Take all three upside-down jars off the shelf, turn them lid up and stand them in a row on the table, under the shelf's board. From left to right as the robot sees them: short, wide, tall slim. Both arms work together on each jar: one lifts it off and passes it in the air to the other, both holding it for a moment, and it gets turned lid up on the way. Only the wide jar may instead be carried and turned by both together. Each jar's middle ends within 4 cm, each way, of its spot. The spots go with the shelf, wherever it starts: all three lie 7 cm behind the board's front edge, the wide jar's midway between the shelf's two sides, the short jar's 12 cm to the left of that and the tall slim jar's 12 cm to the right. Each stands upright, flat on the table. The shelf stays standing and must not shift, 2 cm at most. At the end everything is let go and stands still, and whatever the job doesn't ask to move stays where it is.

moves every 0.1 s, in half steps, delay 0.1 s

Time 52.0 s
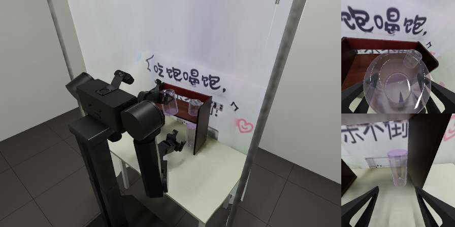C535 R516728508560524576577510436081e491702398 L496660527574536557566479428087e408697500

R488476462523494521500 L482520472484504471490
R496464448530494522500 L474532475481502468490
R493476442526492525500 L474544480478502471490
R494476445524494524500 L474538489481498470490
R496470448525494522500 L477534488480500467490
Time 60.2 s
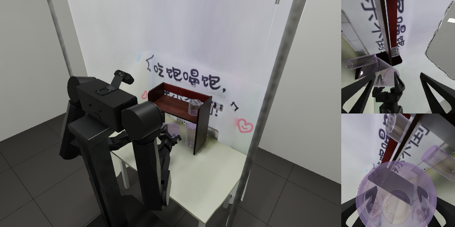C535 R499706505524487596556583497087e492700382 L465697510584465542476407471100e356695464

R497538507476502470490 L496500500
R497532516476500470490e500504515
R498534523473500471490e497506523
R501534529474504474490
R497528536477502472490
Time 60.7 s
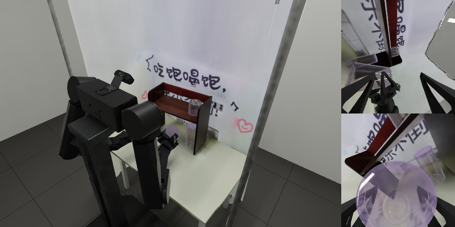C535 R499715508526504597576562477087e492700385 L464697510584465542476407471100e356695463

R495530537477502472490
R496534535475502472490
R494536534474502474490
R496534535474502474490
R498532540474502474490
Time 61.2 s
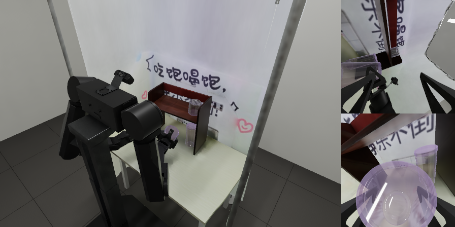C535 R500723515532518593587534463087e492702396 L464697510584465542476407471100e356695463

R500530546476502474490
R509526559480500476490
R519524567483500479490
R521516551487502485490
R521512551491502492490
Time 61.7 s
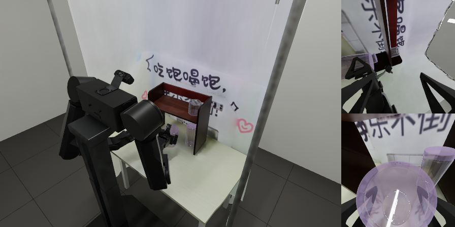C535 R503729528539527588590510458087e494701412 L464697510584465542476407471100e356695463

R523516556491500492490
R526512560491500490490
R529504559495500491490
R522510549496500494490
R520516539495500496490
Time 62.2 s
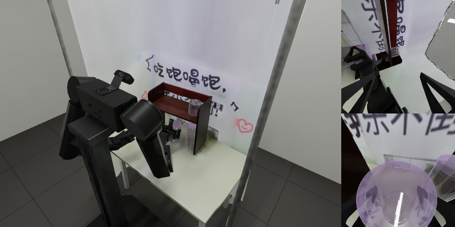C535 R508731541541529586590502457087e497698426 L464697510584465542476407471100e356695463

R519514532
R520512524
R520512520
R516506514
R513508510
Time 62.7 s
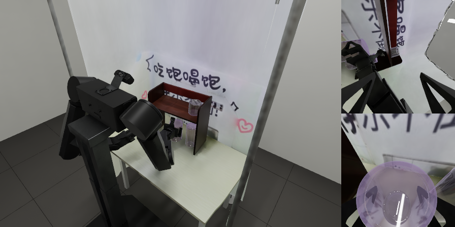C535 R511734548540530586591500458087e498695434 L464697510584465542476407471100e356695463

R509510508
R511514509e511488520
R510508507e514488517
R507506505
R506512501
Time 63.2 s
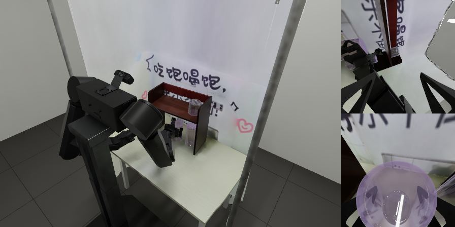C535 R512736550541530586590501457087e499693438 L464697510584465542476407471100e356695463

R508514497
R504508500
hold
hold
hold
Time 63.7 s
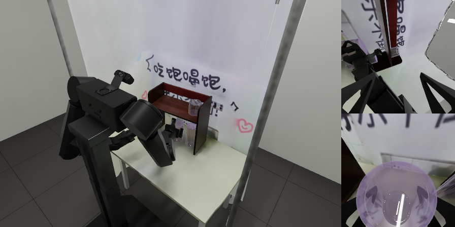C535 R513737550541530586590500457087e499693439 L464697510584465542476407471100e356695463

hold
R501502498497500501514
R501500498498500499514
R501498498500500500513
hold
hold
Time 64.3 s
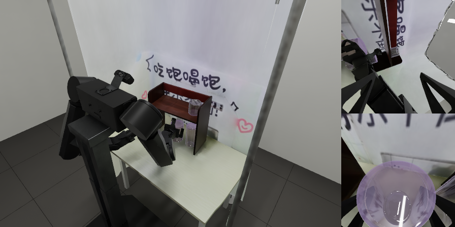C535 R512737550541530586590500457099e499693438 L464697510584465542476407471100e356695463

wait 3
R495498487
R489496475
R479496454
R471502437
R466494428
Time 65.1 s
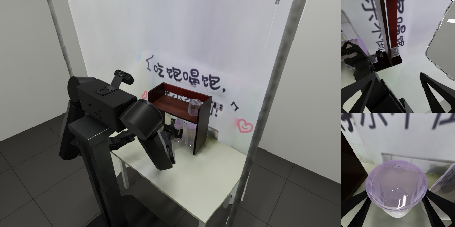C535 R510736545542531586590500456099e499695433 L464697510584465542476407471100e356695463

R464484432
R469480445
R476474446
R478466440
R482466437501500498500
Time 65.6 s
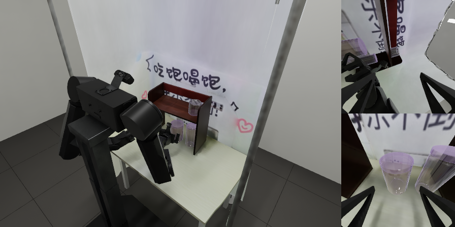C535 R504732530542531585590500456099e498699417 L464697510584465542476407471100e356695463

R495452437500502500500
R508432436501504503500
R533404440504506502500
R546396446502508501500
R545386461503510499500
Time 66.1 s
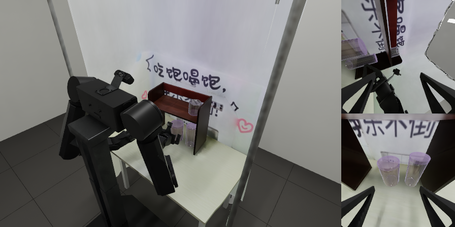C535 R506720514544535582588500453099e502699404 L464697510584465542476407471100e356695463

R540380469504510502500
R532372486504512502500
R531358498504514500500
R520358509505514502500
R510360511505514502500e501496572
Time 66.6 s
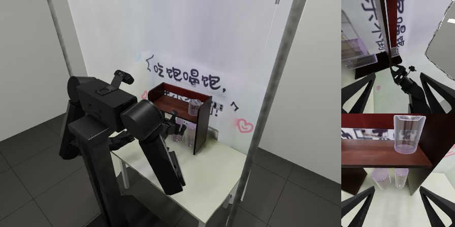C535 R514695507552541575582498443099e510696405 L464697510584465542476407471100e356695463

R514372523505516504500e493494586
R526386531504518506500
R541416542503518503495
R544446543502516501495
R540478537497514503500e482494551
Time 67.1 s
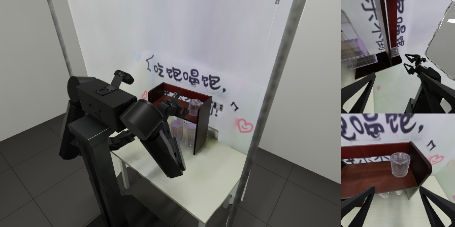C535 R519669513560542568574501433096e511693424 L464697510584465542476407471100e356695463

R532490527495512502500e476500535
R525494522498512504500
R525496522499508502500
R529496519497508501500
R521496516497506501500
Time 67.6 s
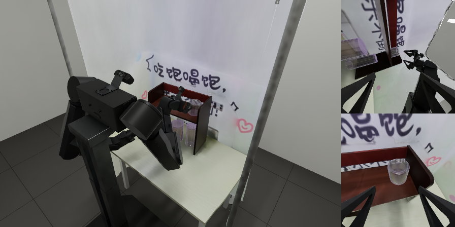C535 R524667519564545562570500428094e508692432 L464697510584465542476407471100e356695463

R517496516499506502500e485500520
R516496514499506502500e481502518
R514498513501506503500
R517500512499506502500
R516500507497506501500
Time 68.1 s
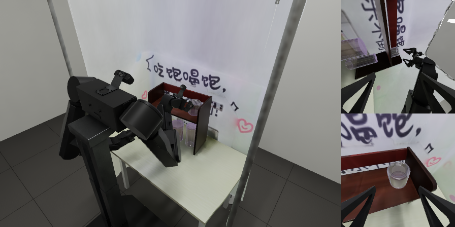C535 R527667522565547560568500426094e506691435 L464697510584465542476407471100e356695463

R510496507
R507498503
R507498503
R506498501
R506496501
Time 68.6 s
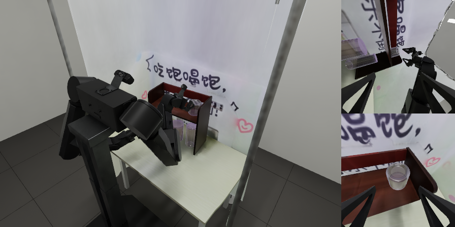C535 R528667523566547559567500426094e507691436 L464697510584465542476407471100e356695463

R505496502
R504498502
hold
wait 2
R509510508
R518518514
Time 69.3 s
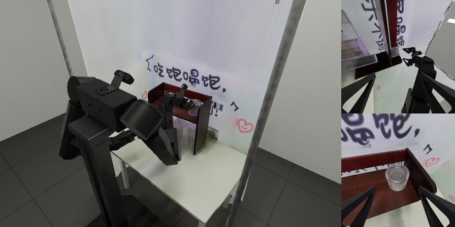C535 R529666524566546559566500425094e507690437 L464697510584465542476407471100e356695463

R529530524
R535530529
R528522517
R524520515
R523518517
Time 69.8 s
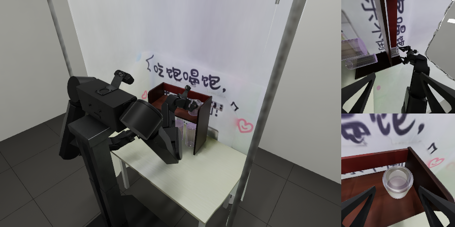C535 R534671529566547559566500425094e508689438 L464697510584465542476407471100e356695463

R525516513e523488502
R521514511e526486500
R519510511
R514514508
R510516507
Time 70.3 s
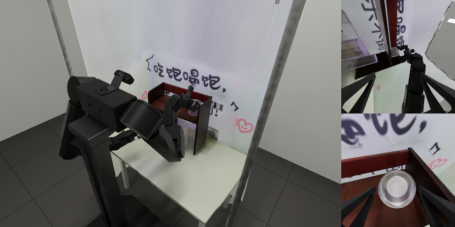C535 R539674532566547558566501424094e511687439 L464697510584465542476407471100e356695463

R512512507
R514508508
R512510507e522488501
R511508505e522488499
R509504500498498495460
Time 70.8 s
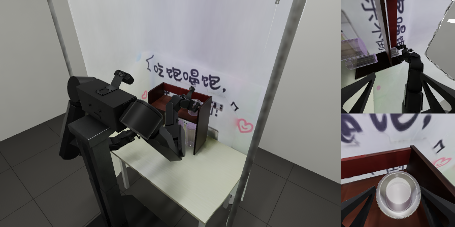C535 R540676535566547558566502425094e512686440 L464697510584465542476407471100e356695463

R503504499499498497460
R498506499498498499460
R498506499498498499460
R498506499498498499460
R499506497498500499460
